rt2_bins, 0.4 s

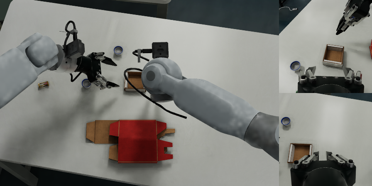R 635 -68 63, 42 4 -91, 8 -100 0, 18. L 640 63 44, 14 -65 -75, -98 -20 -1, 73. Camera 104 -50 1204, 38 3 -92, 7 -100 0

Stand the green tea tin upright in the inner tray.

0 124 90 140 130 112 152 174 130 139 129 127 127 167 61
